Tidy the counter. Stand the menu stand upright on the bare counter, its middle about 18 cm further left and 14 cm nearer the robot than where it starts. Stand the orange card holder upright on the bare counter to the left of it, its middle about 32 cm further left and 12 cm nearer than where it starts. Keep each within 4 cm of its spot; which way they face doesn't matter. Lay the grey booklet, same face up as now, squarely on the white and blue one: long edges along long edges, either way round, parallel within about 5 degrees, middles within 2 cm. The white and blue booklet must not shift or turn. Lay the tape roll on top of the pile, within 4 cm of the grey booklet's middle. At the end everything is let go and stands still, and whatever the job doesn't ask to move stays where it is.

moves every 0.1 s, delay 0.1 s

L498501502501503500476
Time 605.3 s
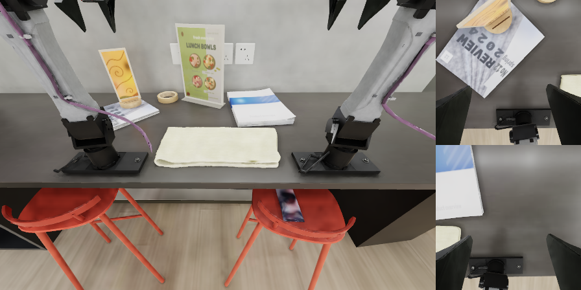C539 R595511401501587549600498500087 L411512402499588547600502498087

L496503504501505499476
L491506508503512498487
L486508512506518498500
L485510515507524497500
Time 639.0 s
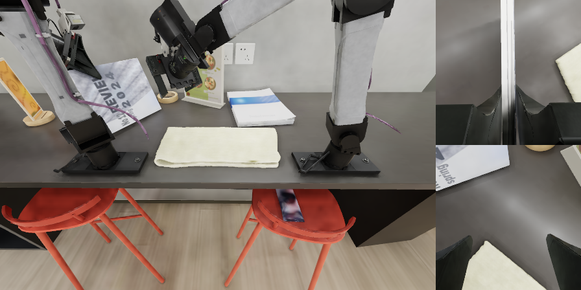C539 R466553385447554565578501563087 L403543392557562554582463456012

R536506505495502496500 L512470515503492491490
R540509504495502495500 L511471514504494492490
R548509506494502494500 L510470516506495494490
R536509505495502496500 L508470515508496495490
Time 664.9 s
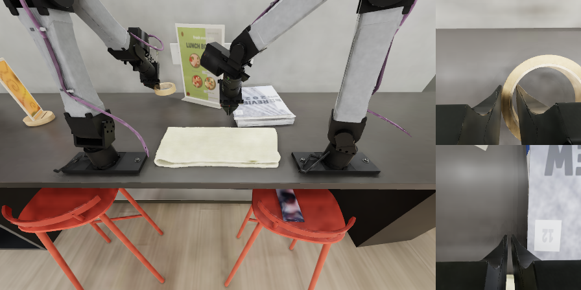C539 R511577392497578563600502502004 L429572443500563578600500500016

R517501498 L523464478505505500490
R516498500 L521466481505504500490
R514497500 L518471484505503499490
R513499499 L514474488505502499490
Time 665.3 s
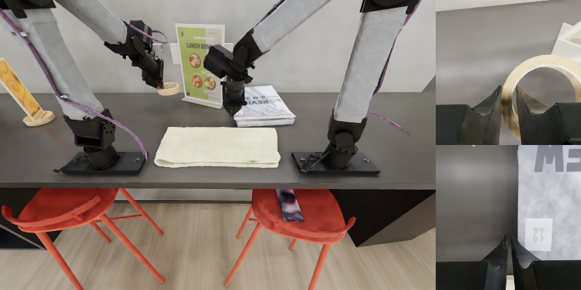C539 R514579392498578563600501501004 L438567432507566574600500490016

R514501498 L510476491505500499490
R516501498 L508478494504500499490
R517501498 L506479496504499499490
R518502499 L505480497504499499490
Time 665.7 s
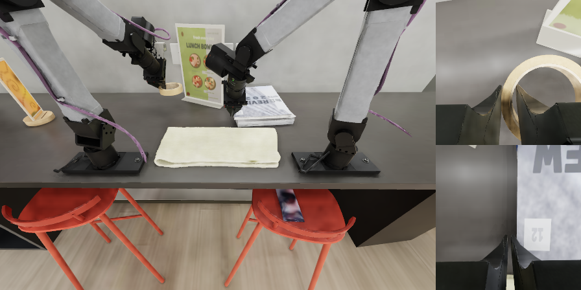C539 R514578392497578563600503502004 L441566427510567573599500487016

R518502499 L505480498505499499490
R519502499 L505480498505499498490
R519502499 L504480498504498498490
R520503500500499497500 L503481501505498499490
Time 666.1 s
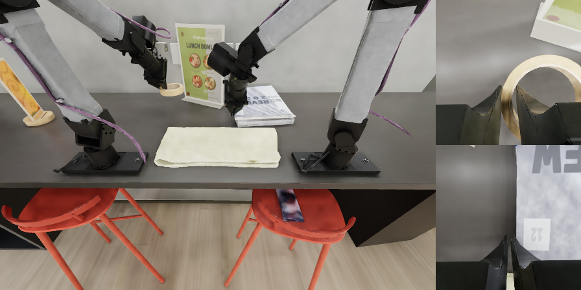C539 R515578391495578562600504502004 L443565425511569572599500485016

R521503500500499497500 L502480504506498499490
R521503500500500496500 L501480506506498499490
R520504500500500496500 L500480506506497499490
R520504501500500495500 L500480506506497499490
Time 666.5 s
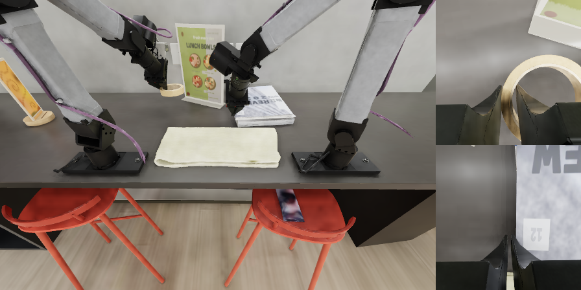C539 R516578391494578562600506503003 L444565423511570571599500484016

R520504501500500495500 L500480506506497498490
R520504501500500495500 L500482506505498498490
R518504501500501495500 L500487505504499499490
R516505501500501495500 L501491505503499499490
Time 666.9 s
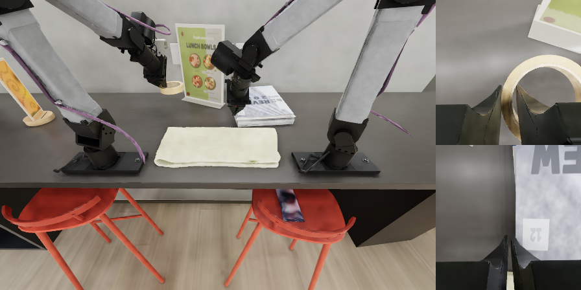C539 R517577391493578562600506503003 L444563424511567573599499486016

R514505501500501496500 L501492505
R511505501500501496500 L501493505
R511505501500501496500 L501493504
R511505501500501495505 L501495503
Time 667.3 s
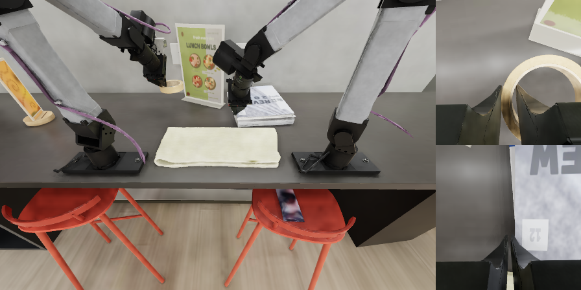C539 R517577391493578562600507504003 L443562424510567574599499487016

R511505501500501495505 L501497502
R511505501500501495500
R510505501500501495500
R510505501500501495500
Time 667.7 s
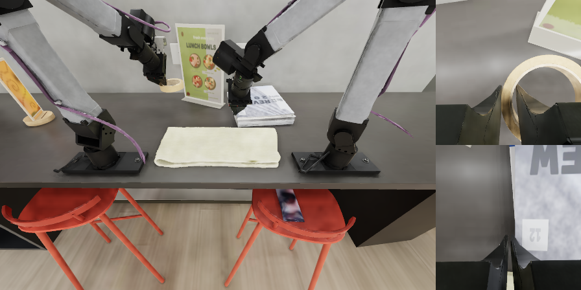C539 R517577391492578562600507504003 L444561425510566574599499487016

R513505501500501495500
R515505501500501495500
R518505501500501495500
R520505501500501495500
R519506501500501495500
R512504500500501496500
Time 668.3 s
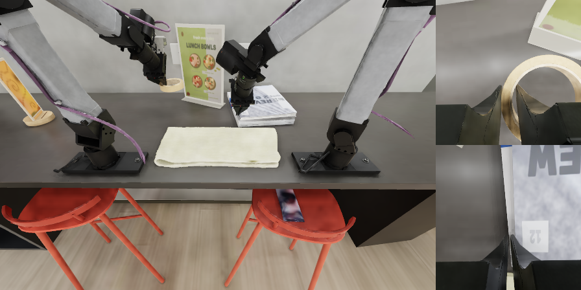C539 R521578392494578562600505503004 L444561425510566575599499487016

R506502499
R504502499
R490495497500499502500
R477488495499499505500
R465482494498498508500
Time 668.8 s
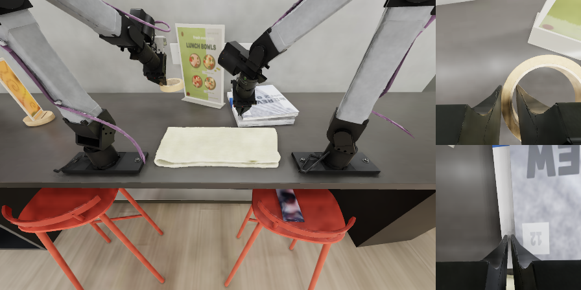C539 R522578391495578562600504503004 L444561425510566575599499487016

R460471497499498510500
R458463498500499512500
R468455498500498512500 L505501497
R477450498501497511500 L509501495500501500490
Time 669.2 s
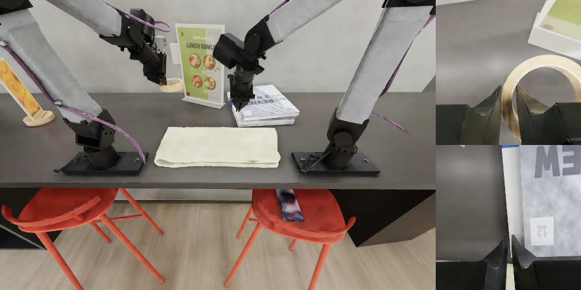C539 R520572391497580560600502504005 L444561425511566575599499487016

R480455499502497512500 L508501495
R486453502504494513500 L514501490500501501490
R496454502504491512500 L522502485500501501490
R502456502504490510500 L525503483499502501490
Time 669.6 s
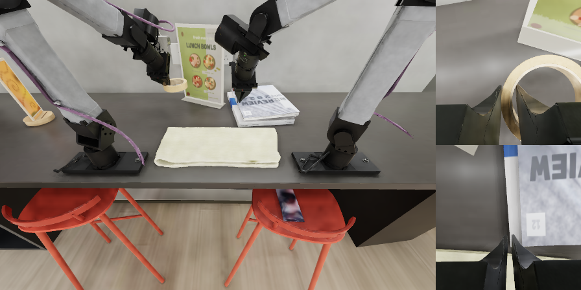C539 R521562391494578562600504505005 L449560423514565575599499483016

R508461500504488509500 L526506480498501501490
R514470497503486507500 L526509478498500501490
R518473496502484506500 L529508476498500501490
R504480495501486506500 L515508483498498501490
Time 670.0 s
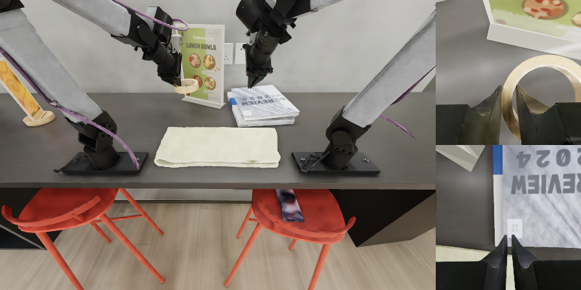C539 R530551394487573567599507511005 L462559418519564574597498476016

R504482495502485506500 L514509483498497502490
R510485496502484506500 L519509482498498502490
R517480499504483507500 L528509478498500502490
R504480498504484507500 L518508486498498502490
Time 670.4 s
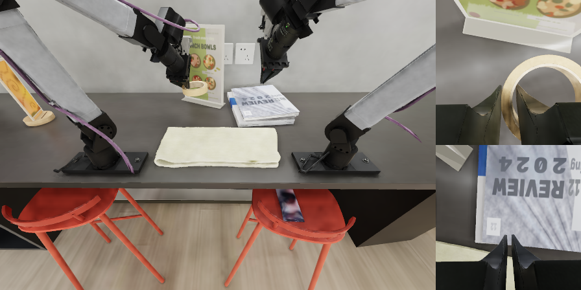C539 R541547395483571569598506518005 L471559412522564573596498473016

R503482497504482506500 L518509488499498503490
R508484498504482506500 L522510486499498503490
R515481499505481506500 L529511482498500503490
R515479499506480506500 L529511484498500503490
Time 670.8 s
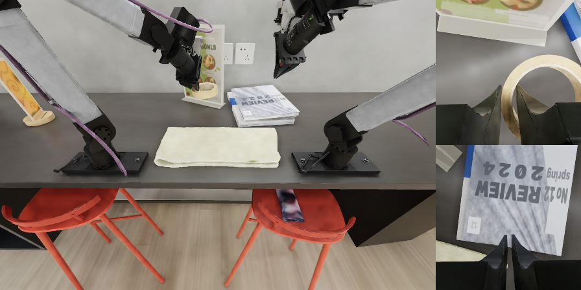C539 R552543396479567571597504525005 L482559406525564573595498469016

R515482498505478505500 L528510486499499503490
R509486497504478504500 L523510489499499503490
R508485498505478504500 L524510492499499504490
R509483499506478505500 L526510495499499504490
